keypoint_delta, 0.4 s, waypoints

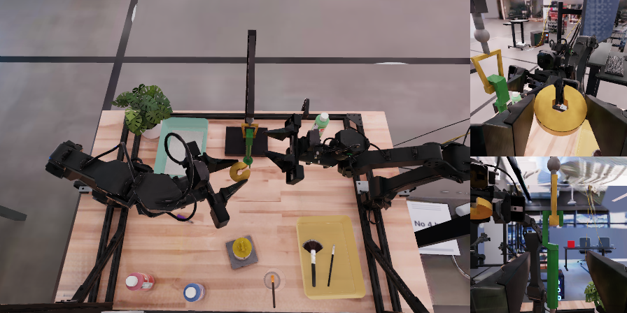R 72 623 330, -94 -34 5, 5 -1 100, 49. L -1 561 226, 89 19 41, 42 1 -91, 44. Camera 1025, -1 90 43, 100 1 0

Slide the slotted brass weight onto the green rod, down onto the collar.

R500499500500501495501501504 L464548569479558490497556469
